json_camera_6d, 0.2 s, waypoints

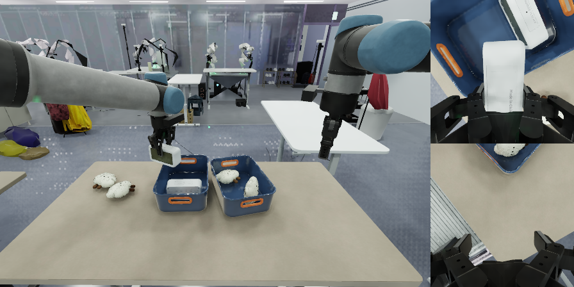R 296 15 538, 0 90 44, 52 -37 76, 85. L -209 26 823, -1 90 44, -47 39 -80, 43. Camera 558, 0 -90 -44
{"right": {"position": [0.296, 0.015, 0.538], "rotation": [-0.852, -0.232, 0.470, 0.524, -0.375, 0.765], "gripper": 0.085}, "left": {"position": [-0.209, 0.026, 0.823], "rotation": [0.884, 0.210, -0.417, -0.467, 0.386, -0.796], "gripper": 0.043}}

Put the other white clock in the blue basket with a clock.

{"right": {"position": [0.296, 0.015, 0.538], "rotation": [-0.852, -0.232, 0.470, 0.524, -0.375, 0.764], "gripper": 0.085}, "left": {"position": [-0.127, 0.021, 0.823], "rotation": [0.877, 0.216, -0.429, -0.480, 0.384, -0.789], "gripper": 0.025}}
